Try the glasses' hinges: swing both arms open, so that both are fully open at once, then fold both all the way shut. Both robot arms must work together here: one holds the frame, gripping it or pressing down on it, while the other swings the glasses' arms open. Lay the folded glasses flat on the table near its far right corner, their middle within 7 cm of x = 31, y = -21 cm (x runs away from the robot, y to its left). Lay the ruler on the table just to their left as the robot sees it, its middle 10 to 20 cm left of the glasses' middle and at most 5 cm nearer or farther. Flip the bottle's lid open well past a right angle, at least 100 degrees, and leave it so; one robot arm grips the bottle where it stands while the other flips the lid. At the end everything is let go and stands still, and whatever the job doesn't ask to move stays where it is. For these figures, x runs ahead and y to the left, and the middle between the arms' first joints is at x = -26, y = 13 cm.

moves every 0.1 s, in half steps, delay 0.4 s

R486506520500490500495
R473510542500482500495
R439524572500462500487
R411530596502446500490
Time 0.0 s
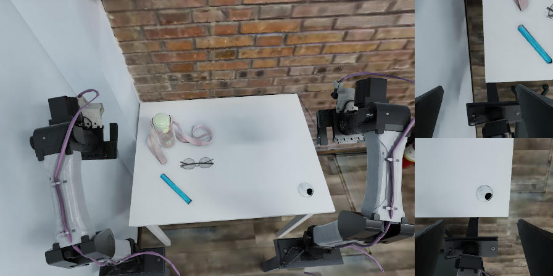C559 R593673350499589546600498505087 L417673340499588547600500503087

R385534597504436501484
R377536592506432501490
R367538579506432503485
R362538572508432503490
R358542558507434505485
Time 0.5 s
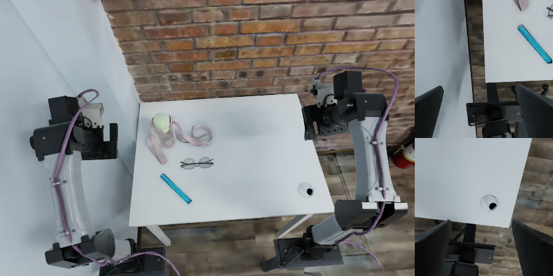C559 R583680361491591541597499524071 L417673340499588547600500503087

R355544549507436505490
R351548537507438507486
R348550529509438507491
R349552515507438507489
R350552507507440509494
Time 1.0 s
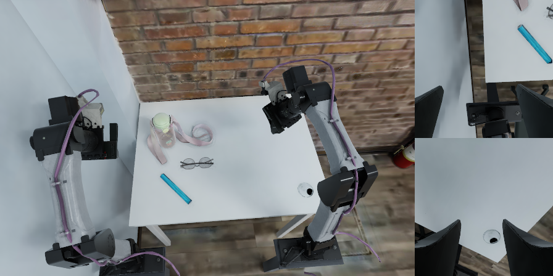C559 R556692375474591531578500563048 L417673340499588547600500503087

R350554497507440509500
R351556487507442509500
R352558476505442509500
R353560468505444511500
R363572455503444510500
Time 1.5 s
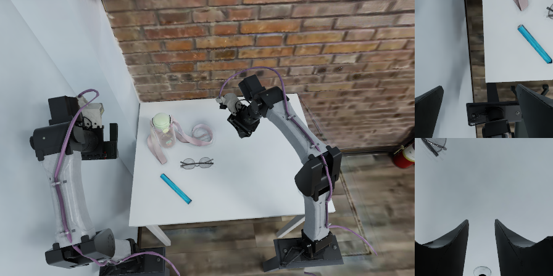C559 R526707378463591519548502588031 L417673340499588547600500503087

R376582443499446508500
R401570450499456508500
R421556464501466508500
R450524484503478510500
R471508498505488509500
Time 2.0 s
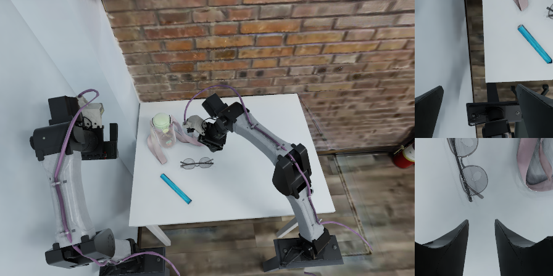C559 R498724370457590504514502599031 L417673340499588547600500503087

R482500504503492508500
R492502499501494504500
R494502497499494504500
R494502497499496504500
R494502497499496504500
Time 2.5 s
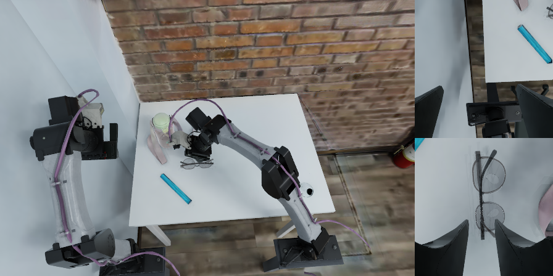C559 R486732364454589498497501600031 L417673340499588547600500503087

R494502497499496504500
R494502499
R496502499
hold
hold
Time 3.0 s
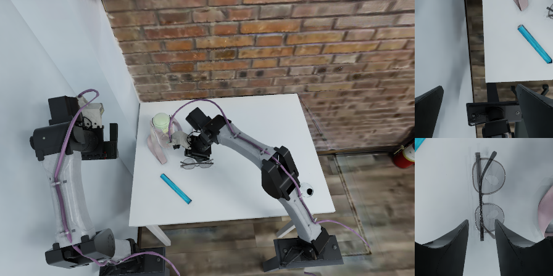C559 R486732365453588498496501600031 L417673340499588547600500503087

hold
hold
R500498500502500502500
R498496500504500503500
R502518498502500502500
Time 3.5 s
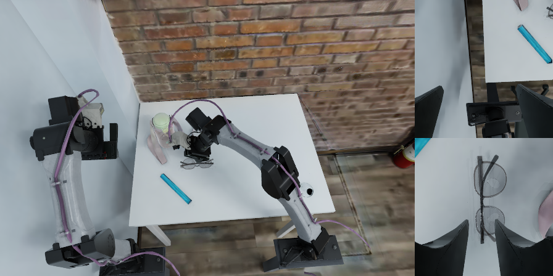C559 R485732364452588497495501600031 L417673340499588547600500503087

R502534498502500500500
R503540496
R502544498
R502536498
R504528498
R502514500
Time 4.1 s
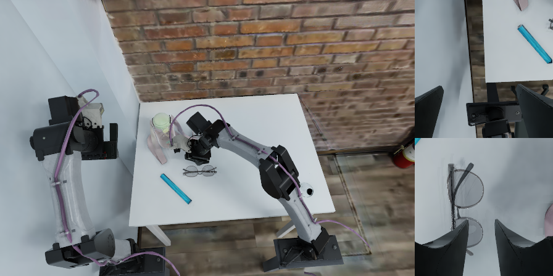C559 R485738364452587497495501600031 L417673340499588547600500503087

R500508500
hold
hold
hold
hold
